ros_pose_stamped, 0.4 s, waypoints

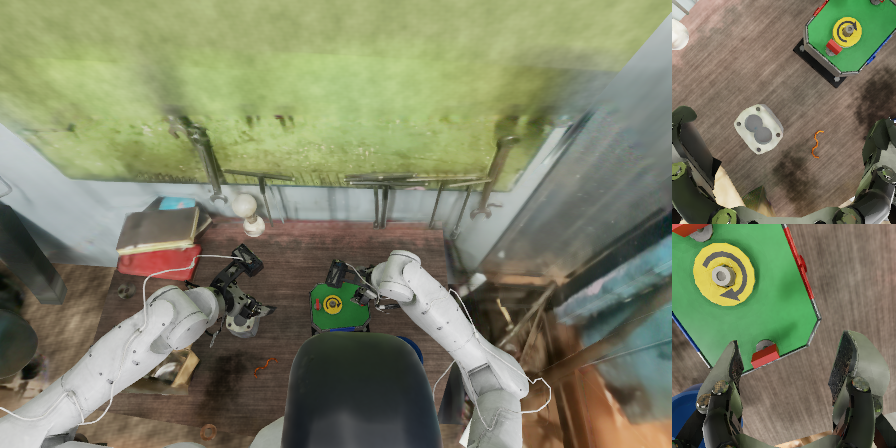R 461 -61 156, 21 35 -91, 95 -29 11, 75. L 394 196 302, 48 -43 -76, -67 -75 0, 120. Camera 78 20 1211, 49 -1 -87, 1 -100 2
right_pose: {position: {x: 0.4610, y: -0.0608, z: 0.1559}, orientation: {x: -0.779, y: -0.591, z: -0.192, w: 0.076}}
right_gripper: {position: 0.0749}
left_pose: {position: {x: 0.3942, y: 0.1963, z: 0.3021}, orientation: {x: 0.877, y: -0.335, z: 0.322, w: 0.121}}
left_gripper: {position: 0.1202}

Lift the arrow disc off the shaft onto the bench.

right_pose: {position: {x: 0.4272, y: 0.0045, z: 0.1547}, orientation: {x: -0.665, y: -0.740, z: -0.069, w: 0.078}}
right_gripper: {position: 0.0745}
left_pose: {position: {x: 0.3943, y: 0.1963, z: 0.3023}, orientation: {x: 0.877, y: -0.336, z: 0.322, w: 0.121}}
